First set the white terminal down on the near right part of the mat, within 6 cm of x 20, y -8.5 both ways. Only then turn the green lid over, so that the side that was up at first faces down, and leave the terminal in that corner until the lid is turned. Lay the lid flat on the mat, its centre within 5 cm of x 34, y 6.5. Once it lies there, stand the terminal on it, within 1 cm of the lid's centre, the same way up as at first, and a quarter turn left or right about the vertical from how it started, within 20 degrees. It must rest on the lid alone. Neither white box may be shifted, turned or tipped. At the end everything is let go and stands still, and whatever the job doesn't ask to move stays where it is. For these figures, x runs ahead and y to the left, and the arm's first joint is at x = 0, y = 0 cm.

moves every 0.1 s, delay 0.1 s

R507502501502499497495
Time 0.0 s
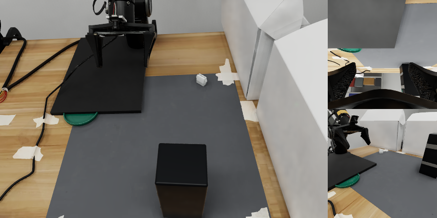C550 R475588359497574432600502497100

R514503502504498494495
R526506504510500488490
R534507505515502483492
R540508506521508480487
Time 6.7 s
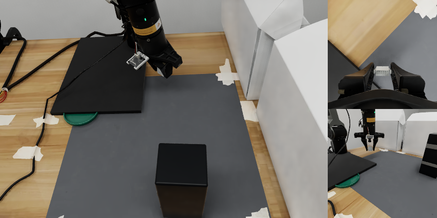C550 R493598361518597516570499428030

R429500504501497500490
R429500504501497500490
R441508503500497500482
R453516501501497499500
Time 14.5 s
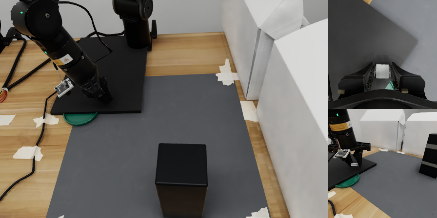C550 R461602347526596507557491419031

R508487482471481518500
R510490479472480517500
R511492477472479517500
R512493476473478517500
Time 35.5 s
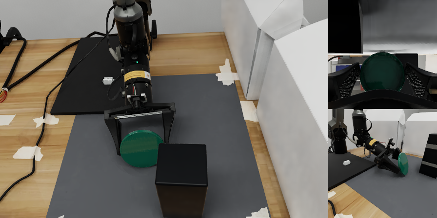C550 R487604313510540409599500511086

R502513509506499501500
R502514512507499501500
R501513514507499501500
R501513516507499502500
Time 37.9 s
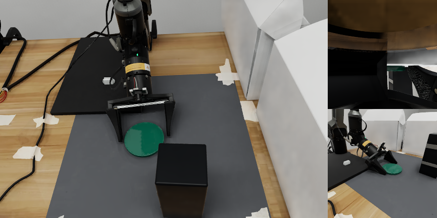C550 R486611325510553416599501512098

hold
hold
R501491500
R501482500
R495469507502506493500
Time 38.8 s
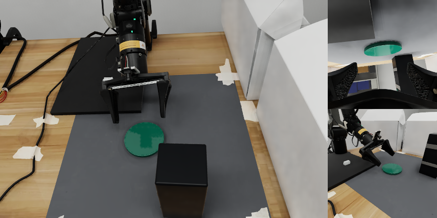C550 R483599331508559420599485498093

R473499537521531474486
R475499535520533476482
R476497531519534478488
R478496528519534480485
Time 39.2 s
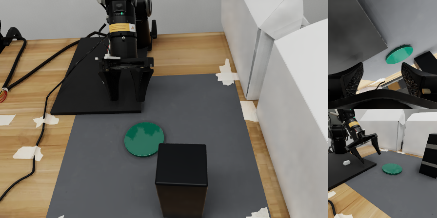C550 R476599343501577437584465458070

R479495527519535480490
R480496526520537482485
R481496526520537484489
R481498525522537486486
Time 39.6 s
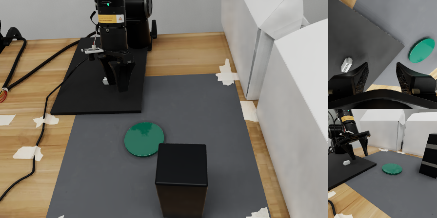C550 R469598353497591459553467422050

R481501525523535488490
R483505522523530489495
R485509520522527491500
R489508513517520493500
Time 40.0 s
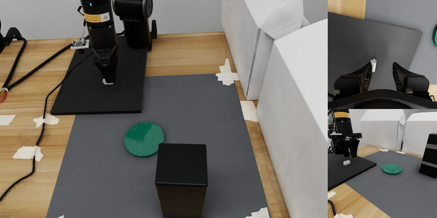C550 R463598360499599486516487402039

R492505507512515495500
R495503502506509497500
R497501498502505499500
R497501496
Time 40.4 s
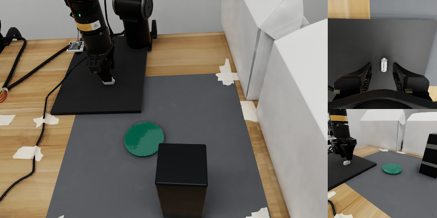C550 R460600363504600501501501400039

R498500495
R498500495
R498500495
R498501496
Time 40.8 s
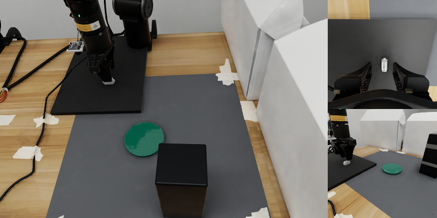C550 R460600363504600502500502400039

R498501496
R499500497
R499500497
R500500498
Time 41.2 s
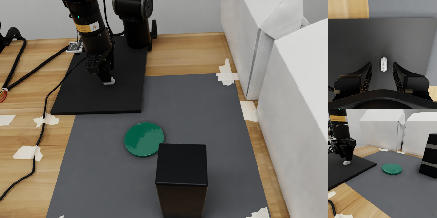C550 R460600363504600502499502400039

hold
R499508499
R498515500
R498521501
R500523503
R501516503500499499491
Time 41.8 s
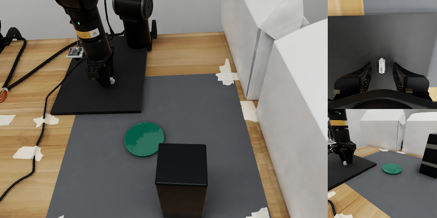C550 R459604362503600501498501400039

R501509502500499500491
R502504502500499500495
R502503503
R503502504
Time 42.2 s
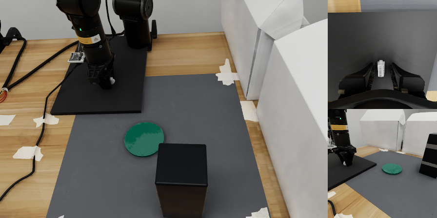C550 R459607362503600500498500400030

R503502504
R502502503501499499478
R502501502501499499478
R501500501500499499491
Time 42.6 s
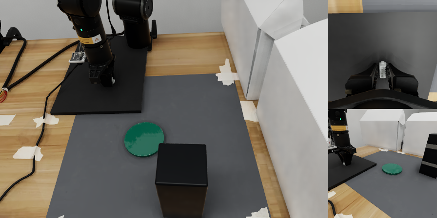C550 R459607362503600500499500400017

hold
hold
hold
R500492501500500500488
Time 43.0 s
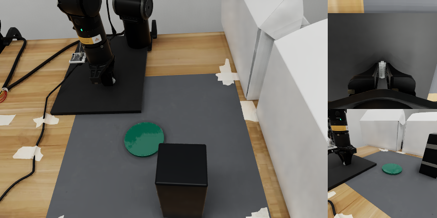C550 R459607362504600500500500400012

R500483501500498500490
R506471490500492500490
R511462480500486500490
R522470461500478501490
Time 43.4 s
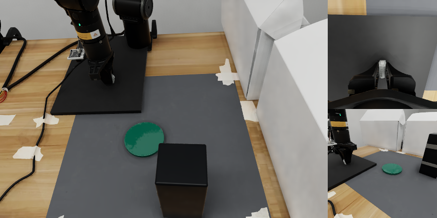C550 R460603361504600501504501400012

R531482448499472501490
R536492440500468500490
R537497439501466500490
R538498439501467501490
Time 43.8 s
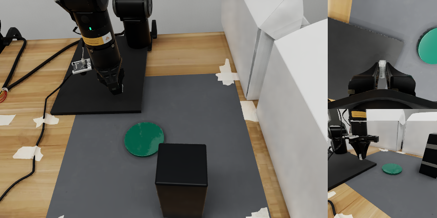C550 R470597344504600501535500406012

R538498439500468501490
R534502446500473501490
R529506453501477501490
R517511472501485501490
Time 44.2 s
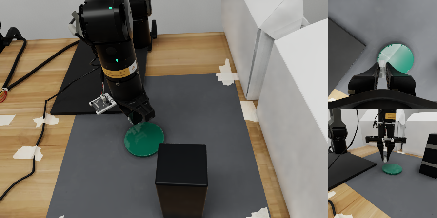C550 R483599324504600502564499424012

R507514486501491501490
R501512495500496501490
R500507495
R500504496
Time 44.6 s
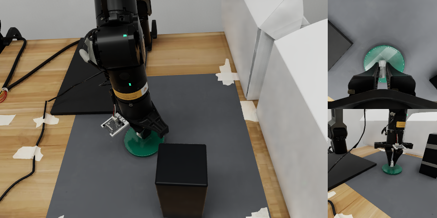C550 R486604320503600506571502430012

R500504497
R500504497
R500503497
R500501497
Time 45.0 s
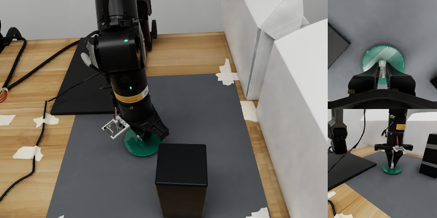C550 R486605320503600505571501430012

R500500498
R500500498
R500500498
R500500498
R499500498
R499500498
R499500498
hold
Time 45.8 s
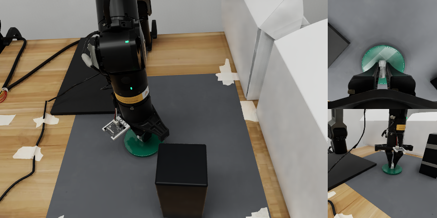C550 R486606320503600505572501430012

hold
hold
R500500499500500500522
R500500499500500500522
R500500500500500500516
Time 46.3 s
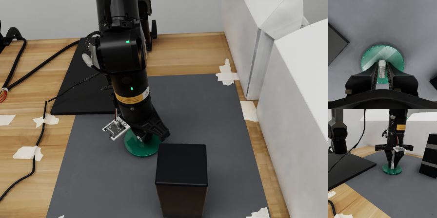C550 R486606319503600504572501431024

hold
R500499502
R500499502
hold
R500492501501500500509
R500484500500500500509
